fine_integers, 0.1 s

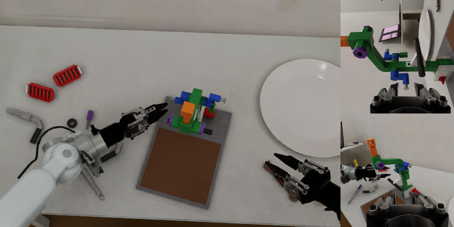R 417 -209 220, 59 72 -36, 72 -67 -16, 32. L 561 53 140, 56 -83 -1, -1 1 -100, 37. Camera 113 -1 1092, 42 3 -91, 8 -100 0
41677,-20943,21953,-20699,-7646,-13008,3222,56149,5334,14027,-5859,18926,-18729,3747

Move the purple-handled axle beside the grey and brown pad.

41660,-20941,21933,-20700,-7648,-13004,3316,56029,5726,13892,-5864,19075,-18421,3780
